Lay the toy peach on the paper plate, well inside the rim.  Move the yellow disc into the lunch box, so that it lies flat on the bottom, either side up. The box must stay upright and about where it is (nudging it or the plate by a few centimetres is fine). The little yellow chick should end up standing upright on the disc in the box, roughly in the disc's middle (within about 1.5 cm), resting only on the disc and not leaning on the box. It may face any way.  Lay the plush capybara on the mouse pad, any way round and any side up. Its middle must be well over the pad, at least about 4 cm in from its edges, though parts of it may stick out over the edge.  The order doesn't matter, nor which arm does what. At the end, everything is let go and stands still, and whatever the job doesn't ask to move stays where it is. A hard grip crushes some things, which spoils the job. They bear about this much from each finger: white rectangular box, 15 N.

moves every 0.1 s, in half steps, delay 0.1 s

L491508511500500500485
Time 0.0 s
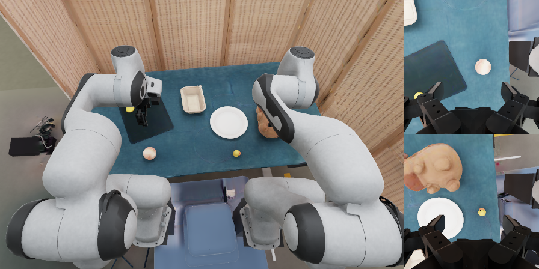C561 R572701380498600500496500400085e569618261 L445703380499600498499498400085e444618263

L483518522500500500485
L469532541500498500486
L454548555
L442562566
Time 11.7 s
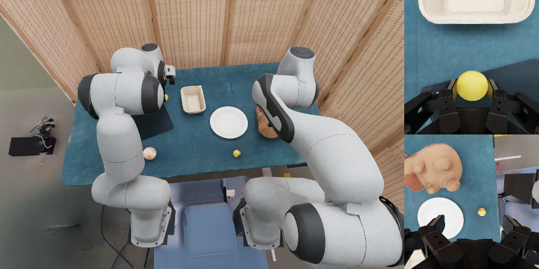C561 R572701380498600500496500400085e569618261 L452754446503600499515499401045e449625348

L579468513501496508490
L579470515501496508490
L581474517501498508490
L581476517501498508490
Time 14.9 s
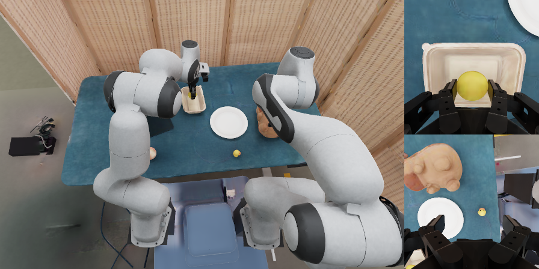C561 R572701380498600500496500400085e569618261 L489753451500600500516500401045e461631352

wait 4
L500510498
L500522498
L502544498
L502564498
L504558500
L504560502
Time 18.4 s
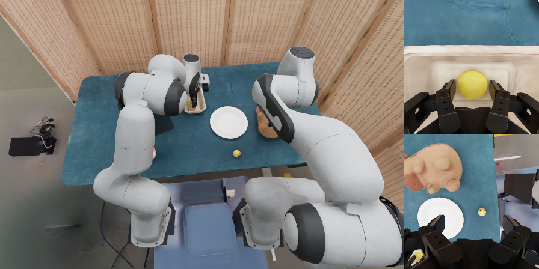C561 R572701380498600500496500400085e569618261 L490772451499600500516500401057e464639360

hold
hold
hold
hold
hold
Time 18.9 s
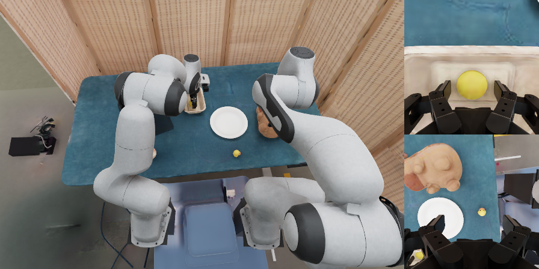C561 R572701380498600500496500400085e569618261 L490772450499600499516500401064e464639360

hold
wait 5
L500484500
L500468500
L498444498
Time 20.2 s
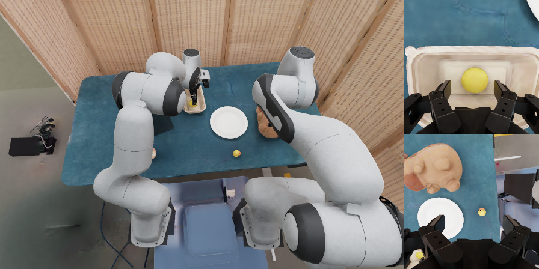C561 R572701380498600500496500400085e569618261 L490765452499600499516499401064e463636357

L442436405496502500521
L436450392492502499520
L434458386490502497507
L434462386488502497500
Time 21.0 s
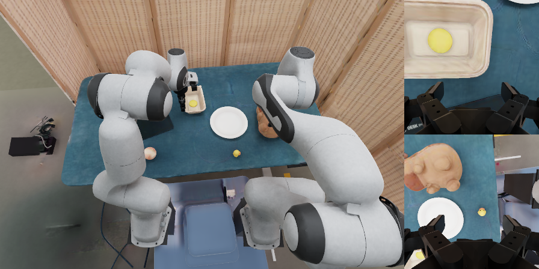C561 R572701380498600500496500400085e569618261 L475755432500599489517489402085e455623343

L438474388490502497500
L438474388490502497500
L438476388490502497500
L438476388490502497500
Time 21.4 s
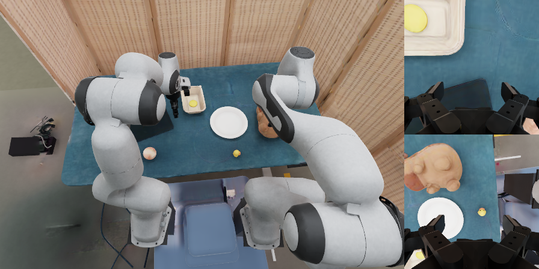C561 R572701380498600500496500400085e569618261 L467753420501599483517483403085e451619337

L438476388490502497500
L438478388490502497500
L440478391490502497500
L440480391490502497500
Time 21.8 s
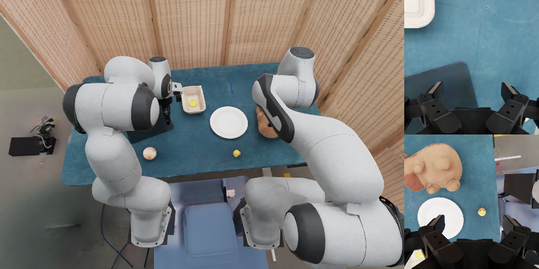C561 R572701380498600500496500400085e569618261 L458751408502597476517476404085e448615330

L440482391490502497500
L440484391490504497500
L438486390492504497500
L438490390492504499500
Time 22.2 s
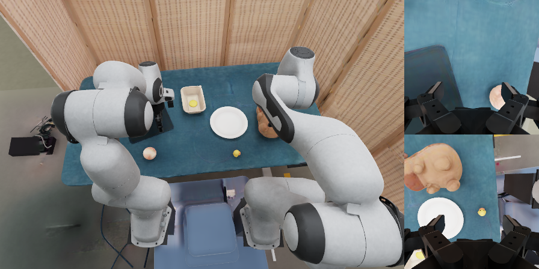C561 R572701380498600500496500400085e569618261 L450750396504595470517469406085e446613323

L439492395492504499500
L451492414496506502500
L456496425498506502500
L463500431500506502500
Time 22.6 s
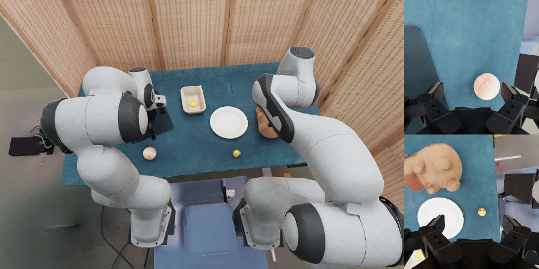C561 R572701380498600500496500400085e569618261 L443750385506593465517464408085e443611318

L465502436500506502500
L467502440500506502500
L472500447502506502500
L477502455504506502500
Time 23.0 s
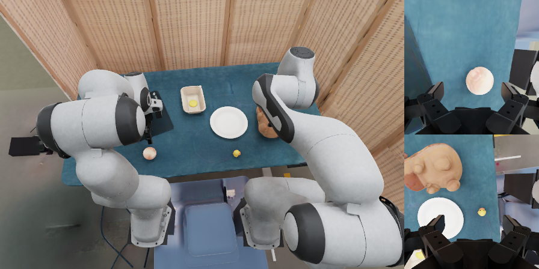C561 R572701380498600500496500400085e569618261 L440751380506593463517462409085e443611316

L480504460504508502500
L482508462504508502500
L480512466506508503500
L480514466506506503500
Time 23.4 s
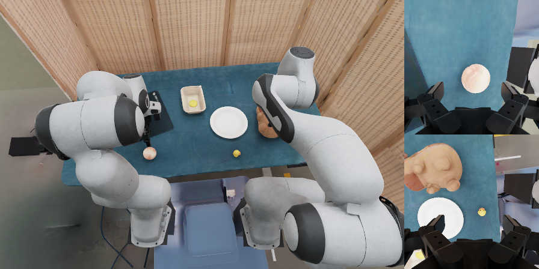C561 R572701380498600500496500400085e569618261 L438752377506592462517461409085e442611315

L481512470506506503500
L483508472506506503500
L485504476506506503500
L486502478506506505500
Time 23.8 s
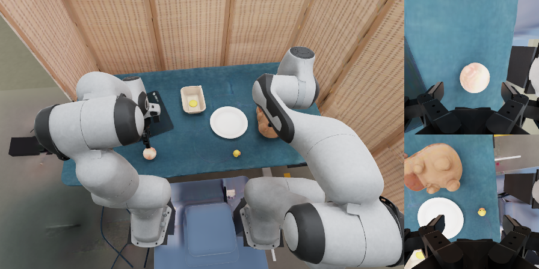C561 R572701380498600500496500400085e569618261 L438754376507592462517461409085e442611315

L486502478506506505500
L488502479506506503500
L492500479504504502500
L496496483
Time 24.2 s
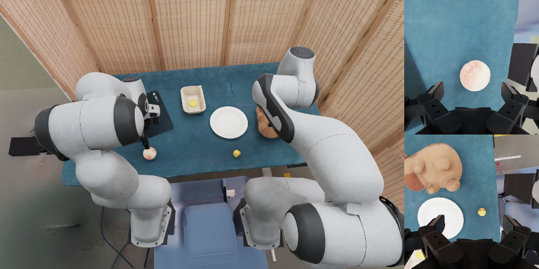C561 R572701380498600500496500400085e569618261 L436754375505593463516462409085e442611314

L499494490
L500494498
hold
hold
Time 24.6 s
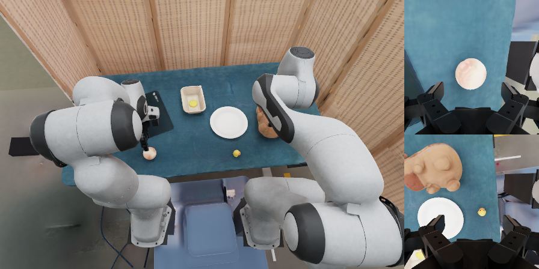C561 R572701380498600500496500400085e569618261 L436753373504593464515464408085e442610311

L500504504
L500504502
L500504502
L500504502
L500504502
L500504502
L500504502
L502518498
L503532492
L504550486
L504560482
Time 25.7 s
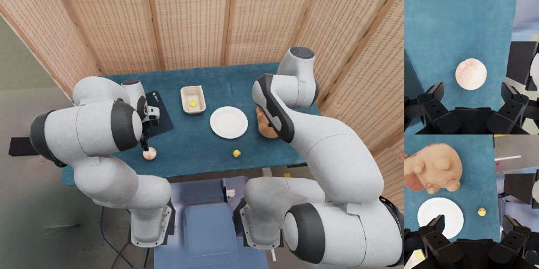C561 R572701380498600500496500400085e569618261 L436755372504593464515464408085e442610312

L504560480
L504544484
L505536489
L507530493
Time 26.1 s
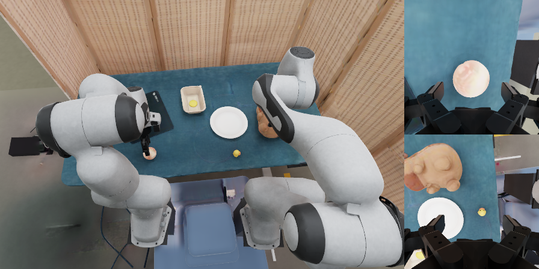C561 R572701380498600500496500400085e569618261 L436762370503593463515463408085e442611317

L507526493
L507524493
L507524493
L507524493
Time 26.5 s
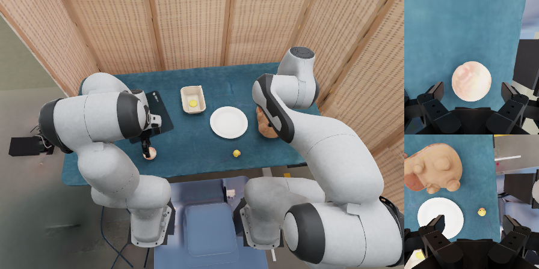C561 R572701380498600500496500400085e569618261 L436765369502593463515463408085e442612320

L509526493
L509524493
L509520495
L508514497
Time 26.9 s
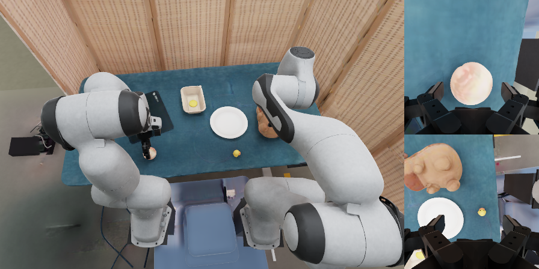C561 R572701380498600500496500400085e569618261 L436767368502593463515464408085e442612322

L510510499
L510508501
L510506501
L510506501
L508506499
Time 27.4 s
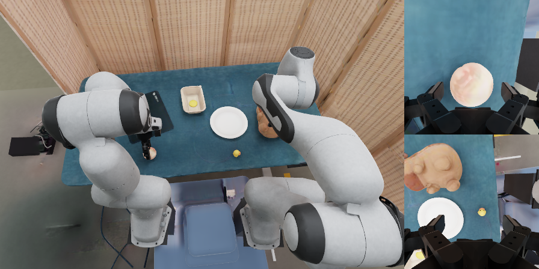C561 R572701380498600500496500400085e569618261 L436768368502593463515464408085e442613323

L506506499
L504504498
hold
hold
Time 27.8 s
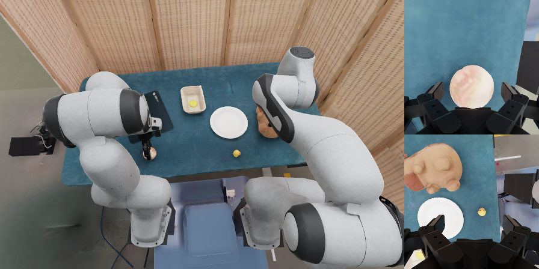C561 R572701380498600500496500400085e569618261 L436769367504593464515463408085e442613323

hold
hold
L502498502500500500460
L502498502500500500460
L500498502500500500460
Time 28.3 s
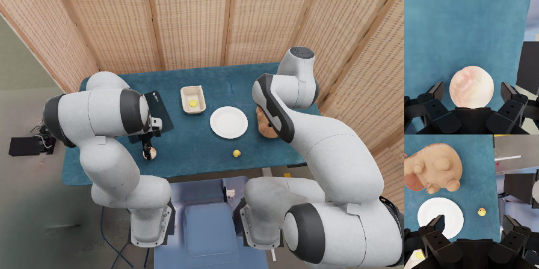C561 R572701380498600500496500400085e569618261 L437769367504593464515463408075e443613324

L500498502500500500460
L500498500500500500460
L500500500500500500460
L500500500500500500460
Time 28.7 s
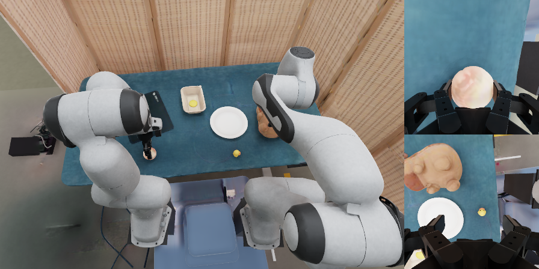C561 R572701380498600500496500400085e569618261 L437769367504593464515463408054e443613323

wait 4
L500486500
L500470500
L506450503
L513430508
L534420518
L553420528
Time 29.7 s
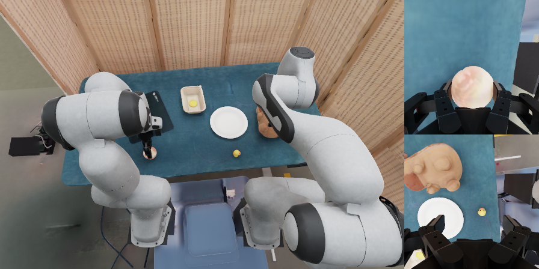C561 R572701380498600500496500400085e569618261 L438766368504593463514463408054e443612321

L572430536
L582444539
L584458540
L582466539
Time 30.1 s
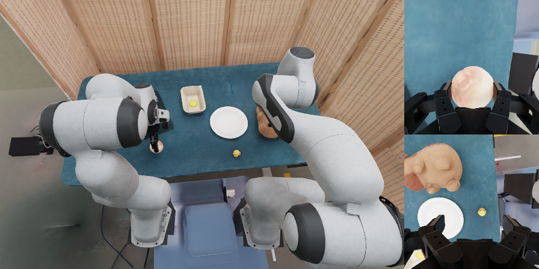C561 R572701380498600500496500400085e569618261 L448758373505593464513464408054e444611315

L580474539
L580480541498496504490
L579486545496496504490
L579492545494496503490
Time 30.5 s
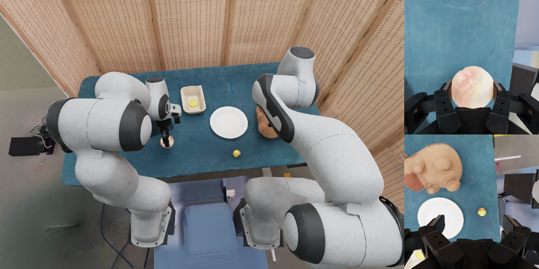C561 R572701380498600500496500400085e569618261 L461755378505594466513466407054e447611316

L581496547494496503490
L581500549494496503490
L581500549494496503490
L583500550494496503490
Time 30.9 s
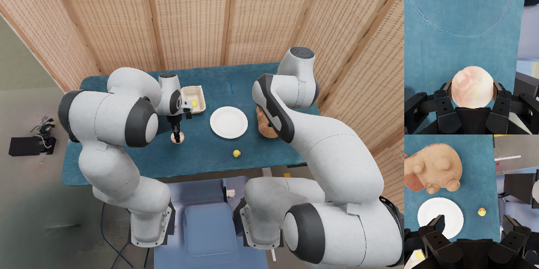C561 R572701380498600500496500400085e569618261 L474754384505594466512466407054e450613321

L583498550494494503490
L583498550494494503490
L583496552494496503490
L583496552494496503490
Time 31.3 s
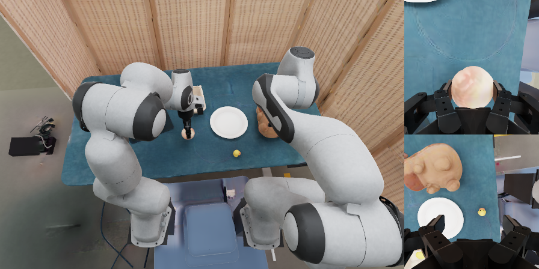C561 R572701380498600500496500400085e569618261 L487755390505594466513466407054e454615328

L583496552495496506490
L583496552495496506490
L583498552495496506490
L583496552496496504490
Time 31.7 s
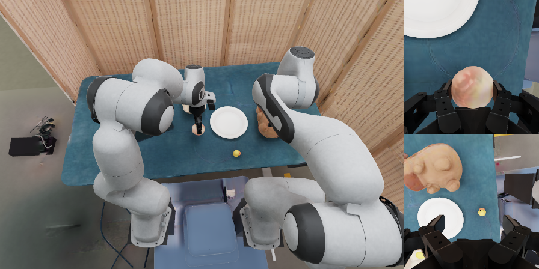C561 R572701380498600500496500400085e569618261 L500755396505594466513465407054e459619334

L583498554496496504490
L580498555496496504490
L580498555495496506490
L582500556495496506490
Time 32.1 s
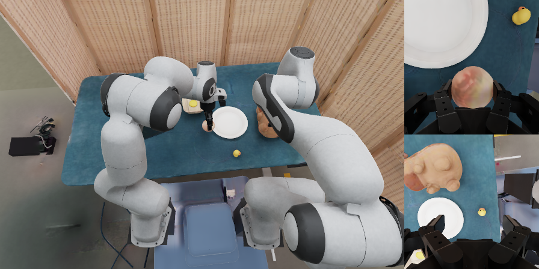C561 R572701380498600500496500400085e569618261 L513756402505594466512465407054e463623341

L582502556495496506490
L580504555495496506490
L578508557497496506490
L574510557497496508490
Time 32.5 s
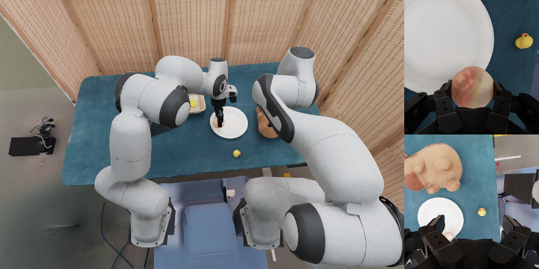C561 R572701380498600500496500400085e569618261 L526757408506593465512464407054e469629347

L551506548497496508490
L541510543497498508490
L532514540499498508490
L528514539499498508490
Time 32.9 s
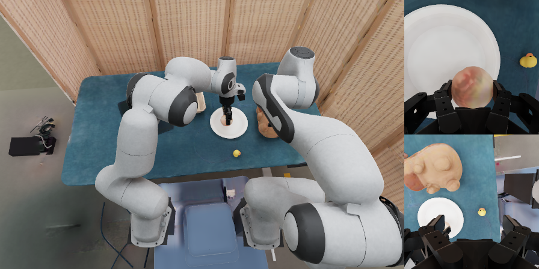C561 R572701380498600500496500400085e569618261 L536760412507593464513463408054e474636352

L517516532501498508490
L507516527501498510490
L498516522501498510490
L492510521501498510490
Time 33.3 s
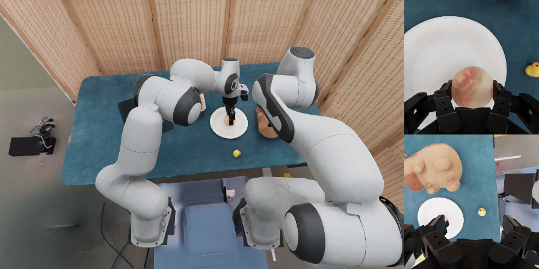C561 R572701380498600500496500400085e569618261 L540764414507593463513462408054e476640355

L490508521503498510490
L489508523503498508490
L489508523503498508490
L489508523505498509490
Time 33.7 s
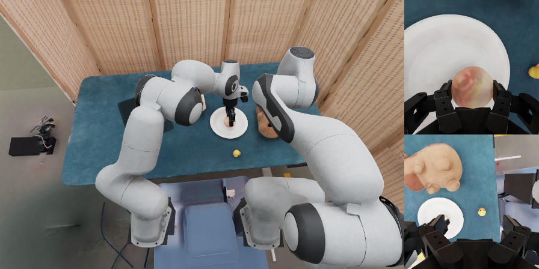C561 R572701380498600500496500400085e569618261 L541767414507592462513461409054e477642357

L489504523505498509490
L489498523505498509490
L489494523505500509490
L489494523505500509490
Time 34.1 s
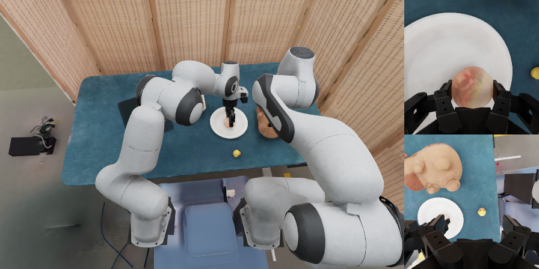C561 R572701380498600500496500400085e569618261 L541768414507592462513461409054e477643357

L489494523505500509490
L489494523505500509490
L490494521503498506490
L492496513
L493496507
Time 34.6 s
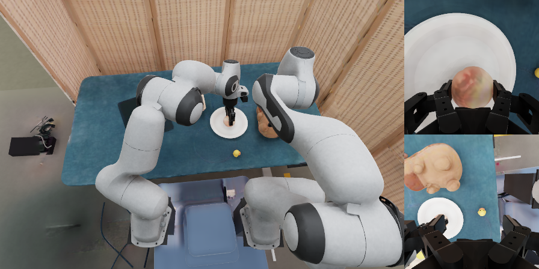C561 R572701380498600500496500400085e569618261 L540768416505593464515464408054e477643357

L494498501
L496498498
hold
hold
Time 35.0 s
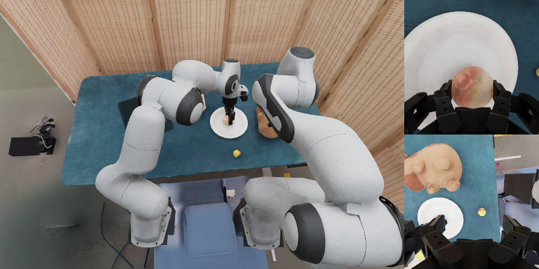C561 R572701380498600500496500400085e569618261 L539768417504593464515464408054e477644358

hold
hold
L500498500500500500531
L500498500500500500531
L500498500500500500531
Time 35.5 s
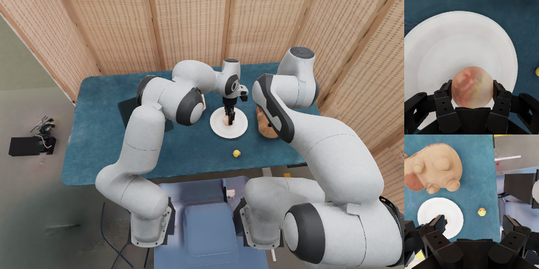C561 R572701380498600500496500400085e569618261 L539768417504593464515463408058e477644358

L500498500500500500523
L500498500500500500510
hold
hold
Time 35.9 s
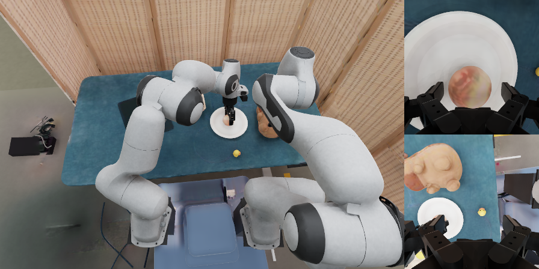C561 R572701380498600500496500400085e569618261 L539768417504593464515463408085e477644358

L498500500
L498500498
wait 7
R514496498 L500484498
R527494493500504500500 L500470498
R552488488500514500500 L500444498
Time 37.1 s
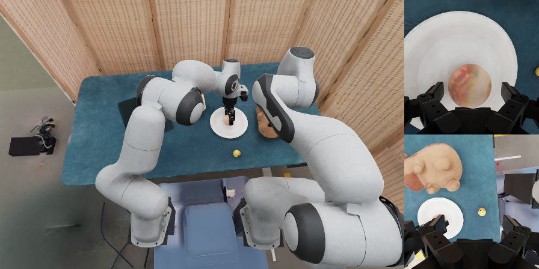C561 R572701380498600500496500400085e569618261 L539767417504593463515463408085e477643357

R574482482500522498500 L500420498
R591476478500528496500 L501408490
R597470475500534496500 L502406480504500500500
R596468473500536496500 L504418460508500501500
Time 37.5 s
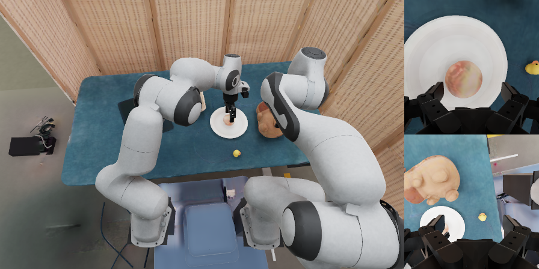C561 R581700378498600499486499401085e567618261 L540759417504593463515463408085e476640355

R596468473500536496500 L505434442510500501500
R591476474500536496500 L503454420516502502480
R587482476500534496500 L502466408520502502480
R577494476500530496500 L503480400524500503481
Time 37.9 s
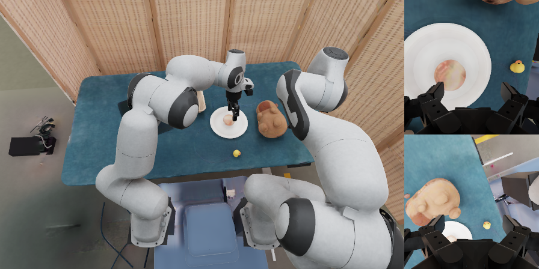C561 R594697375498600499469499405085e564619260 L542749411503594467515467407076e474633348

R567504479500526496500 L502486396526500503500
R550516485500520496500 L500492395526500503500
R535526492500514496500 L498496397526500501500
R523526497501508494500 L497500399526500501500
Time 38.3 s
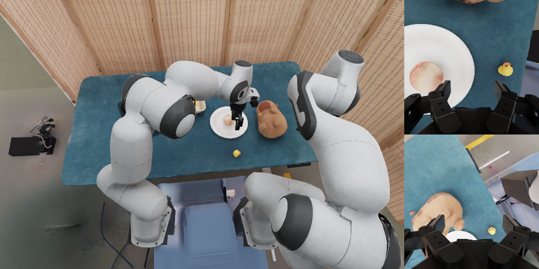C561 R603698372498600500459499409085e562619260 L545748397501597477515477404065e473625338

R516522502501506494500 L495502403526500501500
R514514504500504496500 L495506405526498501500
R514508504 L496508413524498501500
R513504506 L493504435518498498500
